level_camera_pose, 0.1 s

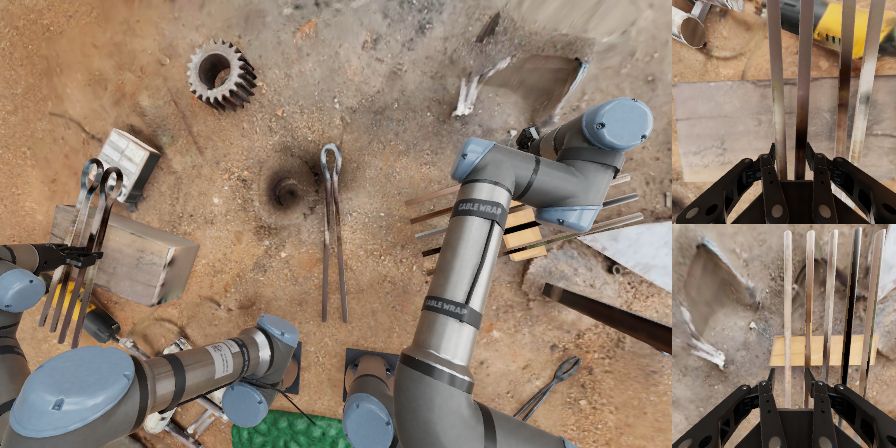R 319 798 139, 0 100 0, 29 0 -96, 48. L -858 778 -86, -1 100 0, -95 -1 31, 48. Camera 956, -16 99 0, 99 16 0
R580700285500600500529500404048 L285694228499600500405499531048

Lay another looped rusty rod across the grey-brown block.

L286698228500600500405500531008
